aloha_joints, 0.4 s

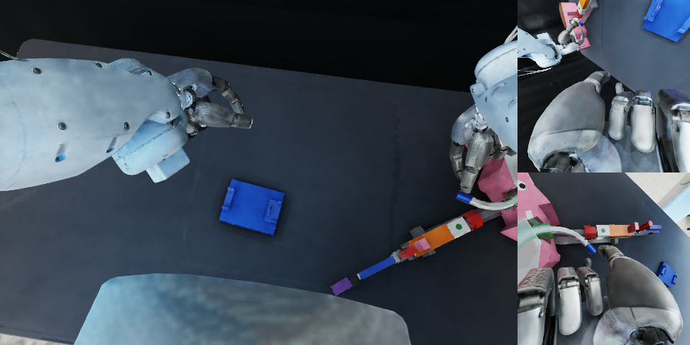R joints 118 -14 -92 59 -45 38 18, 436 -369 92, -73 -18 -65, -67 36 65, 28, tips -53 -75 197, -50 -110 198, -27 -76 98, -7 -80 92, 11 -87 83. L joints 143 -10 -68 103 25 -13 -7, 483 22 218, -7 -67 -74, 73 47 -50, 22, tips -46 81 195, -45 111 195, -22 76 100, -3 78 94, 16 85 83. Camera 201 -15 773, 33 2 -94, 5 -100 0
[2.493, -0.179, -1.178, 1.794, 0.442, -0.220, -0.115, 0.23, -0.046, 0.081, 0.195, -0.045, 0.111, 0.195, -0.022, 0.076, 0.100, -0.003, 0.078, 0.094, 0.016, 0.085, 0.083, 2.056, -0.239, -1.606, 1.021, -0.788, 0.662, 0.316, 0.30, -0.053, -0.075, 0.197, -0.050, -0.110, 0.198, -0.027, -0.076, 0.098, -0.007, -0.080, 0.092, 0.011, -0.087, 0.083]

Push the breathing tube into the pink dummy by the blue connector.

[2.493, -0.179, -1.178, 1.794, 0.442, -0.220, -0.115, 0.25, -0.046, 0.081, 0.195, -0.045, 0.111, 0.195, -0.022, 0.076, 0.100, -0.003, 0.078, 0.094, 0.016, 0.085, 0.083, 2.026, -0.255, -1.602, 1.061, -0.763, 0.601, 0.256, 0.29, -0.053, -0.075, 0.197, -0.050, -0.110, 0.198, -0.027, -0.076, 0.098, -0.007, -0.080, 0.092, 0.011, -0.087, 0.083]
